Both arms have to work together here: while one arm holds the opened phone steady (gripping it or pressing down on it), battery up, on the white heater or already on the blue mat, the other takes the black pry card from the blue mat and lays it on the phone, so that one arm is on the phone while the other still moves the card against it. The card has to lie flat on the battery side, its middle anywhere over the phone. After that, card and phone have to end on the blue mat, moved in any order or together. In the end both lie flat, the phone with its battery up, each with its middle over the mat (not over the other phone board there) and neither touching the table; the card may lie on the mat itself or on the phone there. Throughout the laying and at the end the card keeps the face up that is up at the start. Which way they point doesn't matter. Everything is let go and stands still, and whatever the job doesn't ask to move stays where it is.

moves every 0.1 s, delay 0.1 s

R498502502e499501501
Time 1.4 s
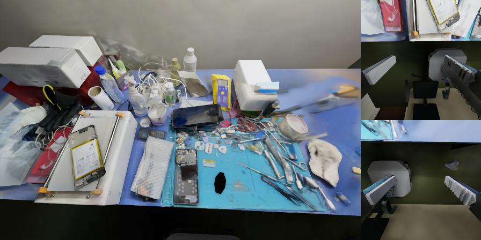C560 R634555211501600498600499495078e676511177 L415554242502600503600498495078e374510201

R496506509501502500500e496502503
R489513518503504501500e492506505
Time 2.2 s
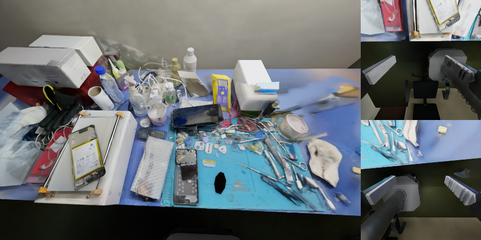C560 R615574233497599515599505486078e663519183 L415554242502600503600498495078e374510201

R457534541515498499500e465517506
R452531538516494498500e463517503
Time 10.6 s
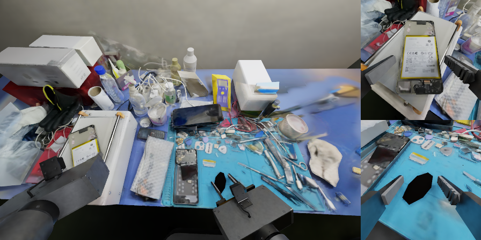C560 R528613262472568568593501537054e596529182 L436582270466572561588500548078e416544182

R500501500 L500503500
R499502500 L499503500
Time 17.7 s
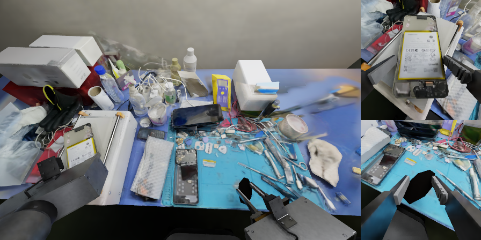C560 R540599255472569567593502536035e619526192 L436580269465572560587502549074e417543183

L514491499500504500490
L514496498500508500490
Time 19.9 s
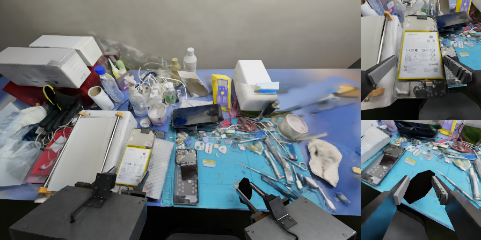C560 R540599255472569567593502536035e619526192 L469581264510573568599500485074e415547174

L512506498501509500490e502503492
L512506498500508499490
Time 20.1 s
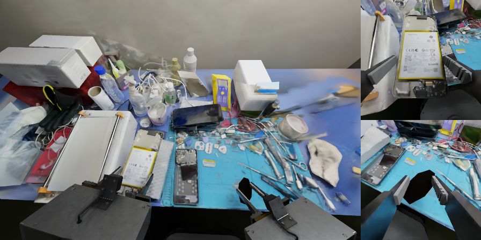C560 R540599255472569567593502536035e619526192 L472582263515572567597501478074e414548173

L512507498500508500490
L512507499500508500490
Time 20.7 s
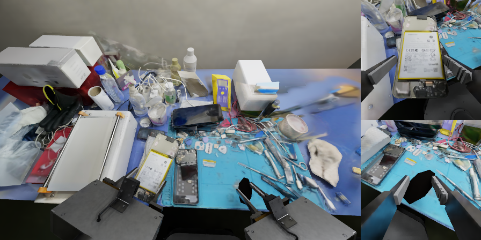C560 R540599255472569567593502536035e619526192 L479587262528572563592500460074e412548172

L512507499500509500490
L511507499500508500490e501500500
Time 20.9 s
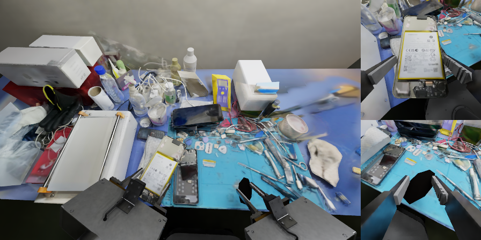C560 R540599255472569567593502536035e619526192 L482588261532573561589500454074e411548173

L511506498500508500490e502500499
L513506497500508499490
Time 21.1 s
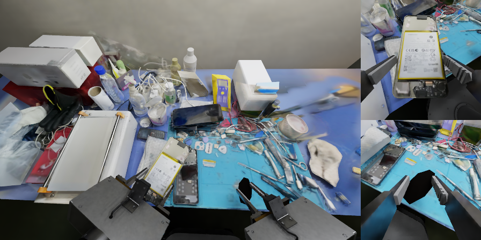C560 R540599255472569567593502536035e619526192 L484590261535573559585501448074e411547174

L512507498500508500490
L511507499500508500490
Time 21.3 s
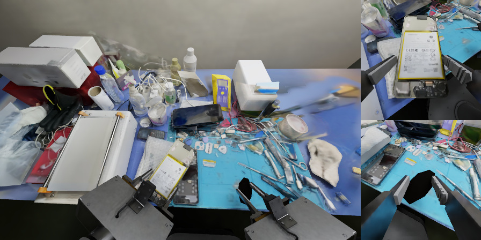C560 R540599255472569567593502536035e619526192 L487592260539573556582500443074e411547174

L512506499500508500490
L512506498500508500490e502499503
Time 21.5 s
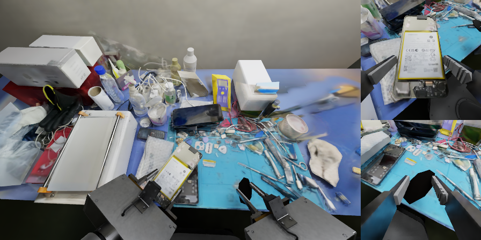C560 R540599255472569567593502536035e619526192 L490593259543573554578500438074e410546176

L512505498500509499490e503499502
L512505498500508499490
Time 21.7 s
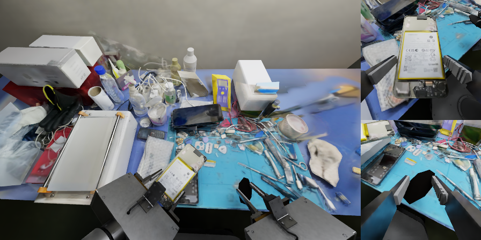C560 R540599255472569567593502536035e619526192 L492595259546573551573501432074e410546177

L512505499500508500490
L512506499500509500490
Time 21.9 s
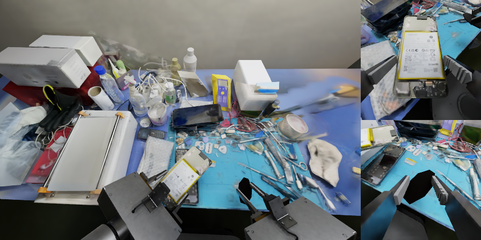C560 R540599255472569567593502536035e619526192 L495596258550573548569500428074e410545179

L512505499500508500490
L512505498500508500490e506498504
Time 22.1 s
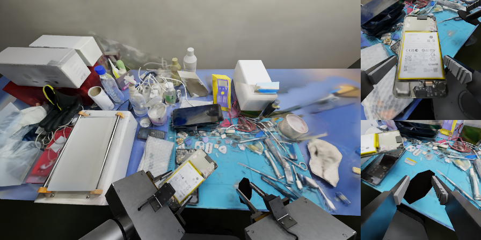C560 R540599255472569567593502536035e619526192 L497598258553573544564500423074e410544181

L512505498500508499490e507499503
L513505498500508499490
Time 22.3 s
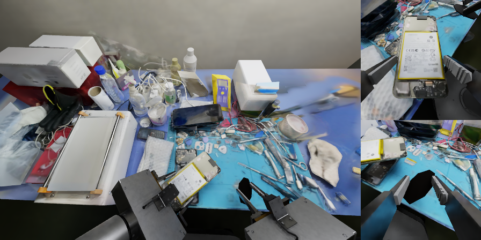C560 R540599255472569567593502536035e619526192 L499599257555573540559500419074e411543183

L513505498500508500490
L513504498500508500490
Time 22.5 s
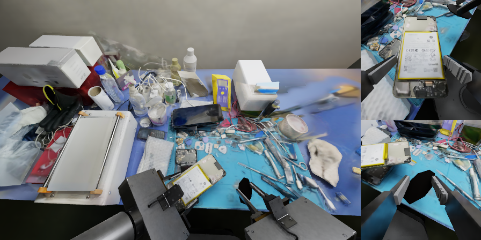C560 R540599255472569567593502536035e619526192 L502600256558573537554500416074e412542185

L513503499500508500490
L513503499500508499490e512497506
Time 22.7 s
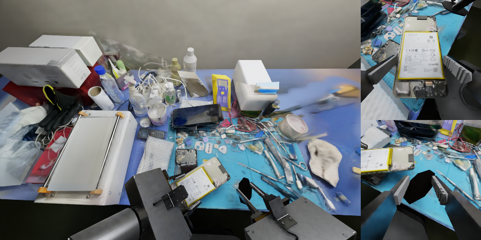C560 R540599255472569567593502536035e619526192 L505602256560573533548500412074e413540188

L513503498500508499490e514498503
L513504497499507499490
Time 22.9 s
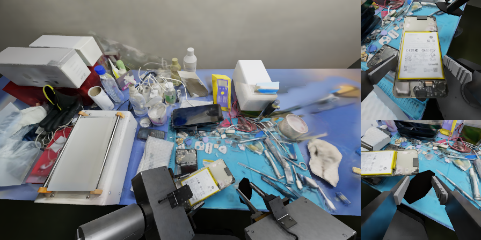C560 R540599255472569567593502536035e619526192 L508603255562573529542500409074e415539190

L513503498500508500490
L514503498500508500490
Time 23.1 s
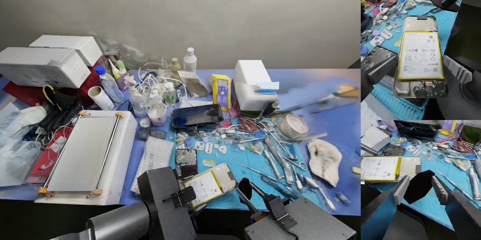C560 R540599255472569567593502536035e619526192 L510604254564573525536500407074e417538192

L514503499500508500490e516493509
L514501499500508499490e517493507
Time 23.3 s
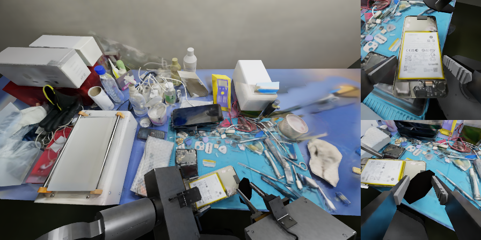C560 R540599255472569567593502536035e619526192 L513605254565573521530500405074e419536194

L512502498500505499490
L511502499
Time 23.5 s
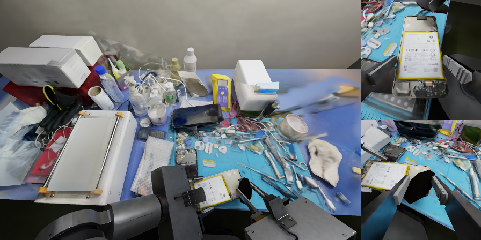C560 R540599255472569567593502536035e619526192 L516606253567573517525500403074e423535195

L510502499500501500490
L509502499
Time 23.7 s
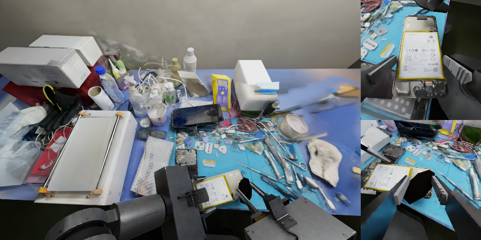C560 R540599255472569567593502536035e619526192 L518607253567573516524500403074e425534196

L506501499500501500490
L506500499
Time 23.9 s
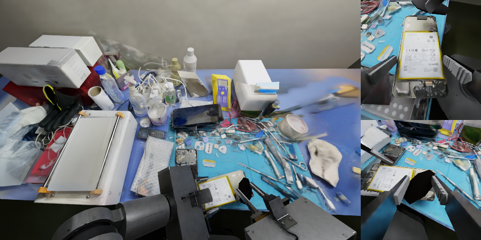C560 R540599255472569567593502536035e619526192 L519607253567573516523500403074e427533196

L507501500
L506502499
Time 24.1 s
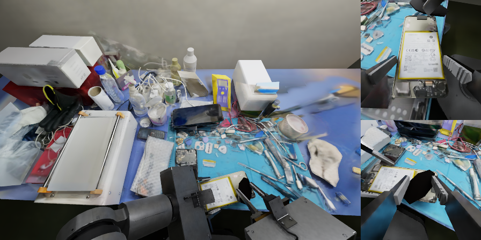C560 R540599255472569567593502536035e619526192 L521607252567573516523500403074e428533197

L506501499
L504501500
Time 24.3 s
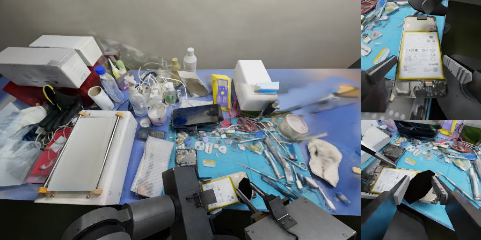C560 R540599255472569567593502536035e619526192 L521608252567573515523500403074e429533197

L504501500
L504501499
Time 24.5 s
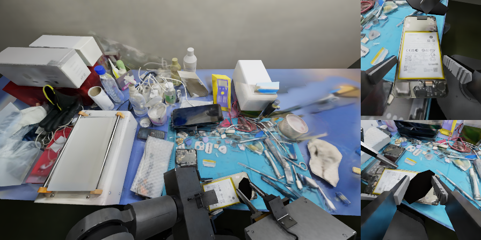C560 R540599255472569567593502536035e619526192 L522608252567573515523500403074e430532197

L504500500
L504501500
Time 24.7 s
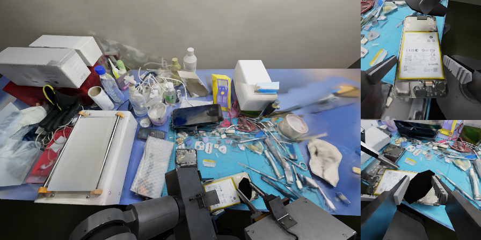C560 R540599255472569567593502536035e619526192 L523608252567573515523500403074e431532197

L504500500
L503500500
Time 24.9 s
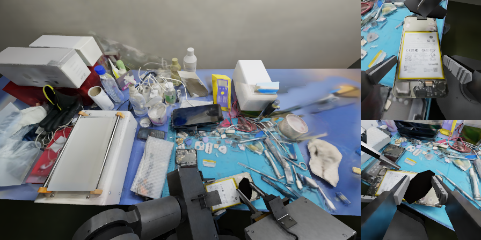C560 R540599255472569567593502536035e619526192 L524608252567573515523500403074e432532197

L503501500
L503501500
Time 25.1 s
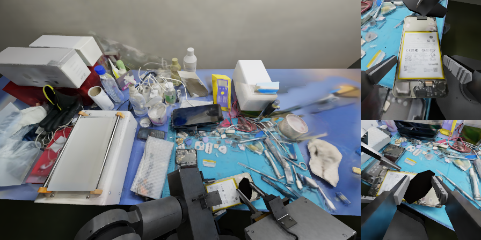C560 R540599255472569567593502536035e619526192 L525609252567573515523500403074e432532197

L502500500
L502500500
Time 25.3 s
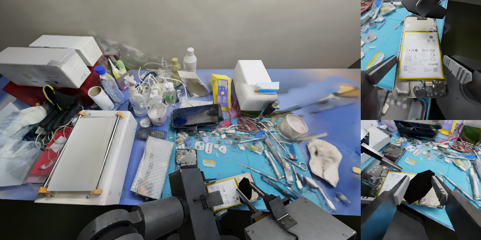C560 R540599255472569567593502536035e619526192 L525609252567573515522500403074e433532197

L502500500
L502501500
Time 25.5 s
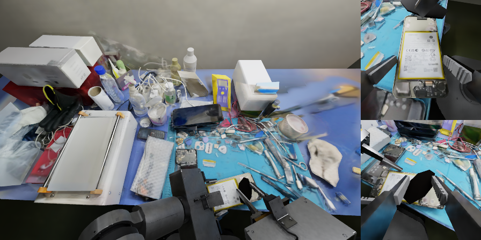C560 R540599255472569567593502536035e619526192 L525609251567573515522500403074e433531197

L502501500
L503500500
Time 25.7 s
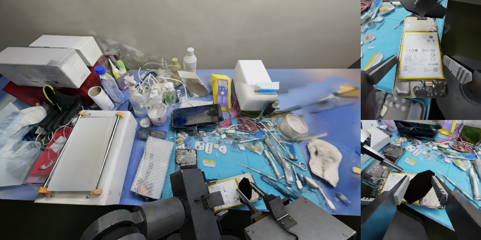C560 R540599255472569567593502536035e619526192 L526609251567573515522500403074e434531197

L503501500
L502501500
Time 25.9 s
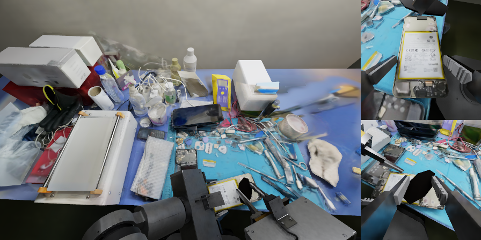C560 R540599255472569567593502536035e619526192 L526610251567573515523500403074e435531197

L502500500
hold
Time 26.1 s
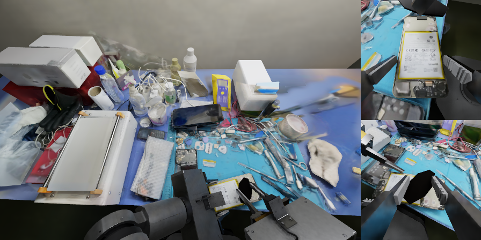C560 R540599255472569567593502536035e619526192 L527610251567573515522500403074e435531197

hold
hold
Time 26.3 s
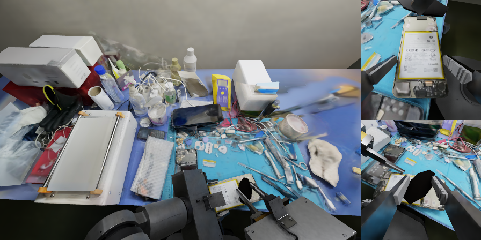C560 R540599255472569567593502536035e619526192 L527610251567573515523500403074e435531197

hold
L501501500
L501502500
L501502501
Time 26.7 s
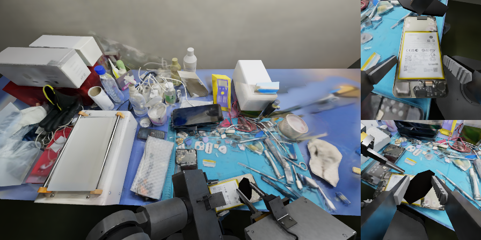C560 R540599255472569567593502536035e619526192 L527610251567573515522500403074e436531197

L501502501
hold
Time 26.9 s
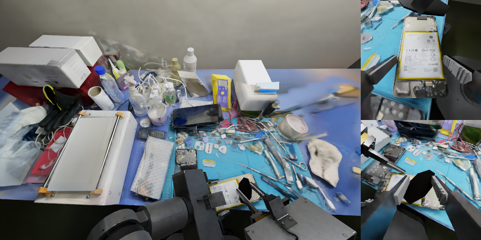C560 R540599255472569567593502536035e619526192 L527611251567573515522500403074e436530197

L501502500
L501502500
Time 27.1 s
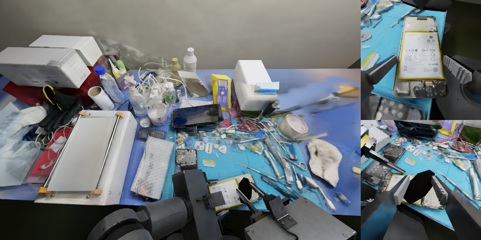C560 R540599255472569567593502536035e619526192 L527611251567573515522500403074e437530197

L501502500
L500503500
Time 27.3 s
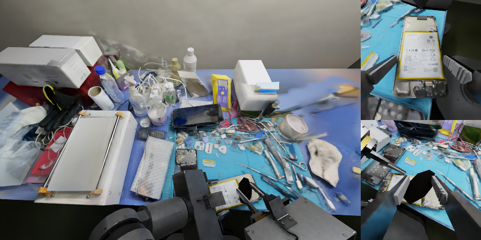C560 R540599255472569567593502536035e619526192 L527612251567573515522500403074e437530197

hold
L501501500
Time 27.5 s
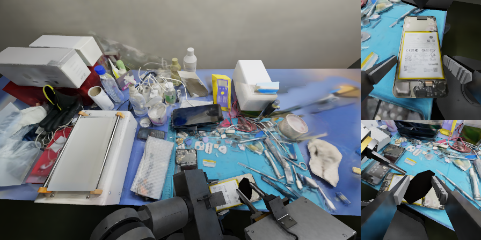C560 R540599255472569567593502536035e619526192 L527612251567573515522500403074e438530197

L501502500
L500502500
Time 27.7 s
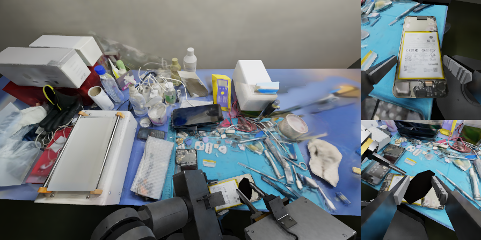C560 R540599255472569567593502536035e619526192 L527613251567573515522500403074e438529197

L500502500
hold
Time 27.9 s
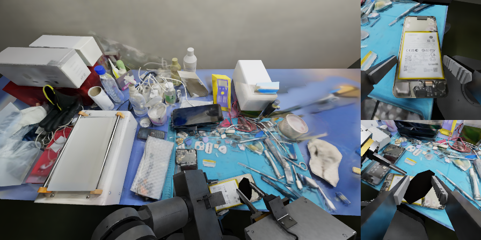C560 R540599255472569567593502536035e619526192 L527613251567573515522500403074e438529197

L501502500
L500503500
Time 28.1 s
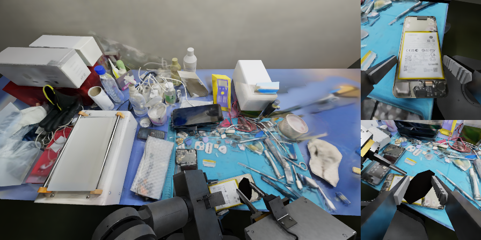C560 R540599255472569567593502536035e619526192 L527613251567573515522500403074e439529197

L501502500
L500502500
